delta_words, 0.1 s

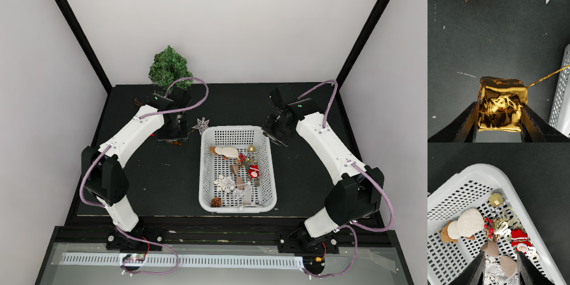R 174 746 496, -16 94 31, 81 30 -50, 26. L -169 775 512, -4 98 21, 100 2 7, 33. Camera 941, -3 84 54, 100 4 0

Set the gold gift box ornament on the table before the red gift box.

R left 26 down 3 near 33 tipnear 4 ccw 2 tipleft 2 close 1 L left 25 down 27 away 2 tipaway 1 cw 5 tipright 1 close 5
